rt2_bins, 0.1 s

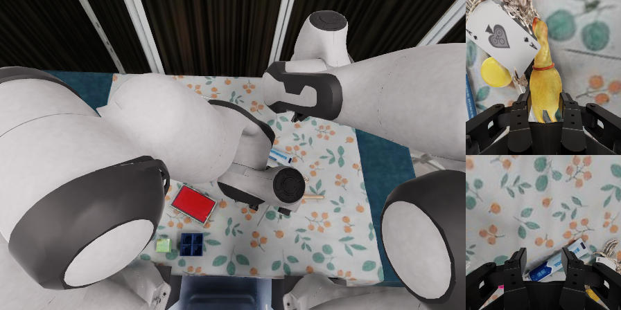R 516 -148 153, 0 0 -100, -80 -61 1, 45. L 304 -70 28, 22 10 -97, -92 35 -17, 34. Camera 88 7 851, 36 1 -93, 7 -100 2

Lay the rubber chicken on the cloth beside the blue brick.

0 128 128 128 128 128 128 121 125 129 129 129 127 128 255
